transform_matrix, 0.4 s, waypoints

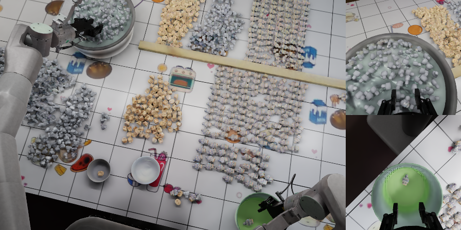R 201 -310 144, -19 18 -97, 69 73 0, 39. L 713 354 128, 71 -27 -64, -36 -93 0, 35. Camera 137 -48 1104, 30 6 -95, 21 -98 0
right matrix: -0.702 0.687 -0.186 0.201 0.663 0.726 0.183 -0.310 0.261 0.005 -0.965 0.144; gripper: 0.039
left matrix: 0.603 -0.356 0.714 0.713 -0.227 -0.935 -0.273 0.354 0.765 0.003 -0.645 0.128; gripper: 0.035

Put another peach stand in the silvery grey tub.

right matrix: -0.701 0.688 -0.188 0.201 0.663 0.726 0.184 -0.310 0.263 0.004 -0.965 0.144
left matrix: 0.581 -0.533 0.615 0.670 -0.365 -0.846 -0.388 0.320 0.727 0.001 -0.687 0.145
